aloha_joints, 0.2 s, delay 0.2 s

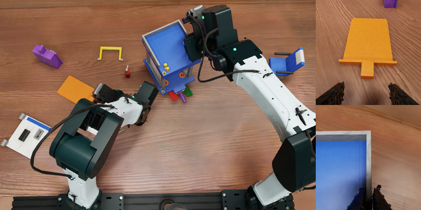R joints 22 100 83 -27 -3 -3, 458 -63 215, 64 30 -70, 43 -90 0, 5. L joints -29 112 51 -26 -60 -87, 330 232 44, 45 74 -50, 86 -51 1, 41. Camera 18 46 899, 33 -1 -95, -3 -100 0
[-0.503, 1.959, 0.883, -0.452, -1.047, -1.523, 0.46, 0.384, 1.748, 1.457, -0.476, -0.052, -0.053, 0.06]

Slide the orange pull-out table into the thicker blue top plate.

[-0.483, 1.976, 0.868, -0.385, -1.045, -1.486, 0.47, 0.384, 1.748, 1.457, -0.476, -0.052, -0.053, 0.01]
